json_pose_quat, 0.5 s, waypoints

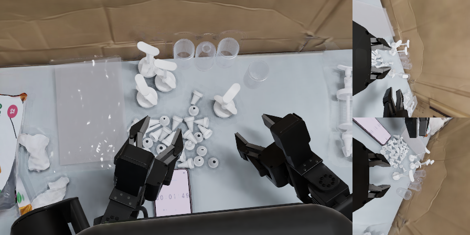R 279 -143 100, 64 37 -67, 50 -87 0, 55. L 284 30 152, 79 -39 -47, -44 -90 0, 52. Camera 162 13 920, 18 -1 -98, -8 -100 0
{"right": {"position": [0.279, -0.143, 0.100], "rotation": [0.105, -0.883, -0.235, -0.392], "gripper": 0.055}, "left": {"position": [0.284, 0.030, 0.152], "rotation": [0.118, 0.835, -0.193, 0.501], "gripper": 0.052}}

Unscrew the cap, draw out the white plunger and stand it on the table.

{"done": true}
